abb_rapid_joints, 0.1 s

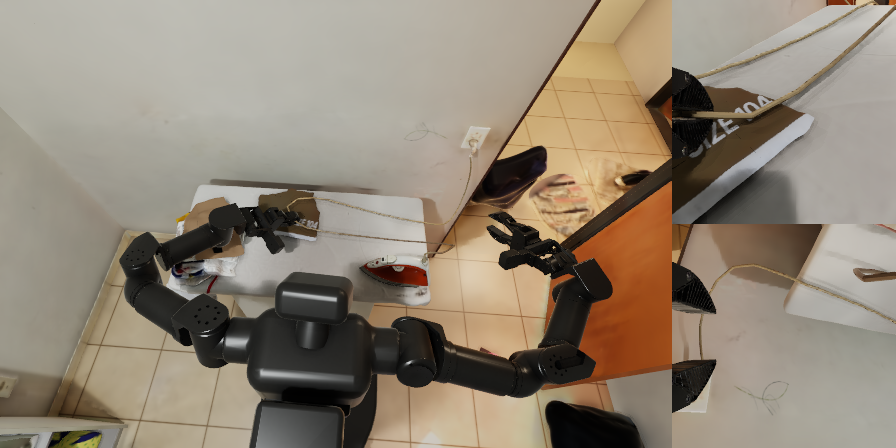R joints 28 -77 -38 -68 4 -55 35, 470 -544 220, 77 41 -48, 47 14 87, 41. L joints -70 62 -88 -104 -26 -7 -25, 529 131 48, 50 -56 -67, -33 59 -74, 5. Camera -159 -45 1221, 50 1 -87, 7 -100 2
T_ROB_R: MoveAbsJ [28.3,-76.6,-37.7,-68.2,3.9,-55.0,34.8], vmax, fine, tool0;
T_ROB_R: g_MoveTo 41.4;
T_ROB_L: MoveAbsJ [-69.8,62.3,-88.1,-104.4,-25.6,-7.1,-24.5], vmax, fine, tool0;
T_ROB_L: g_MoveTo 5.0;

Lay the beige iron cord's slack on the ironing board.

T_ROB_R: g_MoveTo 42.0;
T_ROB_L: MoveAbsJ [-69.6,62.5,-88.2,-104.6,-25.8,-6.8,-24.5], vmax, fine, tool0;
T_ROB_L: g_MoveTo 0.0;
